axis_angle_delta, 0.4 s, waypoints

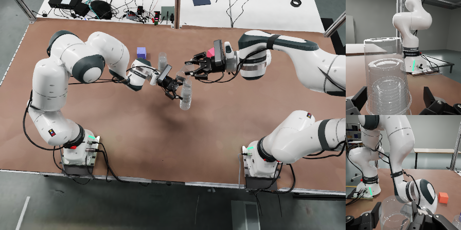R 288 -58 395, -4 96 -27, 100 5 3, 54. L 282 -75 173, -43 -90 -8, -90 43 1, 89. Camera -266 -20 1124, 39 1 -92, 7 -100 1

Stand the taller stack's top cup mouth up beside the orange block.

right position: 2.0 2.0 -0.8; rotation: 0.06 1.00 -0.03 21.6; gripper: 5.4
left position: 2.1 4.2 3.4; rotation: -0.56 0.22 0.80 1.8; gripper: 9.0
